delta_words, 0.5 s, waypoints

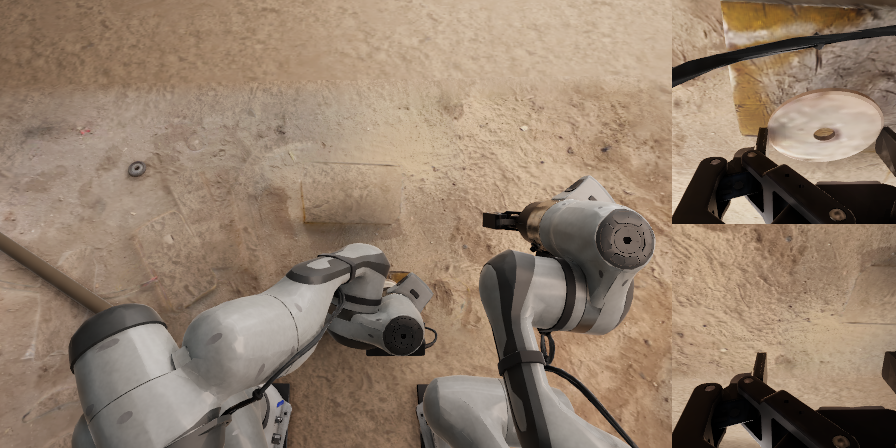R 328 757 346, 1 87 48, -100 0 3, 87. L 91 1014 265, 0 89 45, -100 0 0, 83. Camera 1162, -3 91 41, 100 3 0

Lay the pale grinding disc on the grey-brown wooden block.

R open 1 L left 2 down 22 tipaway 0 close 15
